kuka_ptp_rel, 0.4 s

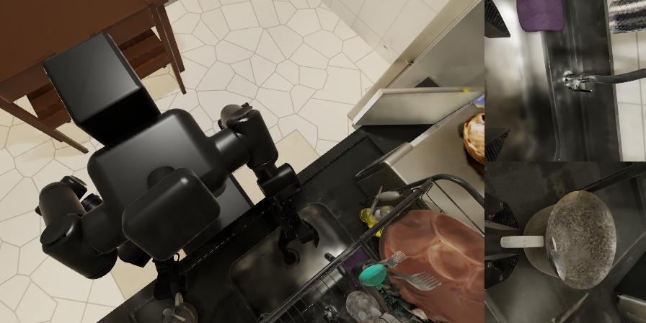R joints 51 -15 14 -130 -31 16 -46, 209 -246 63, 59 -30 -75, -45 -90 0, 31. L joints 35 10 4 -137 6 44 -5, 361 235 128, 78 -10 -62, -15 -99 -2, 103. Camera 198 63 1181, -25 17 -95, 57 82 0

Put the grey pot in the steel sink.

R: PTP_REL {A1 -3.76, A2 -2.13, A3 0.48, A4 3.59, A5 -2.51, A6 -1.02, A7 -0.68}
R: GRIP(25.7)
